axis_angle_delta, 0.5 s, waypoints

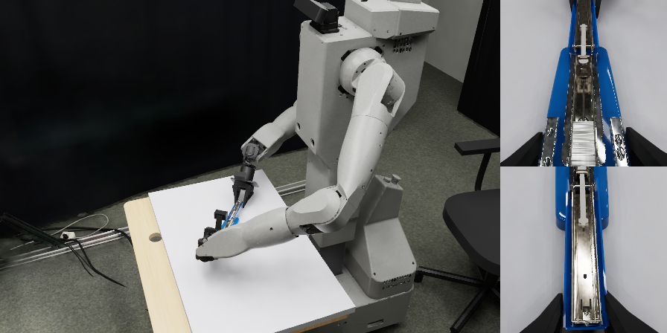R 370 -56 17, 46 62 -64, 80 -60 0, 28. L 477 86 13, -52 -72 -46, -81 59 0, 58. Camera 900 1493 1311, -29 -77 -56, -94 35 0

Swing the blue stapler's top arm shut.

right position: 0.2 -0.1 0.0; rotation: -0.57 -0.64 -0.52 0.5; gripper: 1.9
left position: 0.0 0.0 0.0; rotation: 0.28 -0.11 -0.95 0.1; gripper: 1.8
